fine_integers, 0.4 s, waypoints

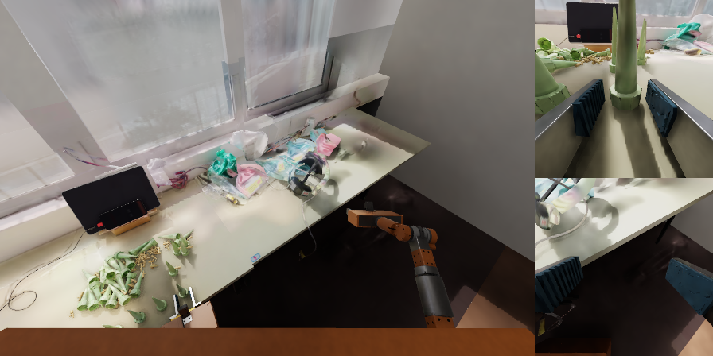R 605 -389 98, 75 0 -67, -1 -100 -1, 88. L 308 291 14, 88 46 -13, 47 -88 1, 43. Base. Camera 59 -1 841, 71 0 -71, 0 -100 0
60472,-38905,9838,-28632,275,-12796,8800,30751,29129,1358,-20902,-5266,-18337,4281,0,0,0

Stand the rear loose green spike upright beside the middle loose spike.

60474,-38907,9855,-28632,270,-12776,8800,30642,28950,3224,-21527,-5491,-17652,6042,0,0,1
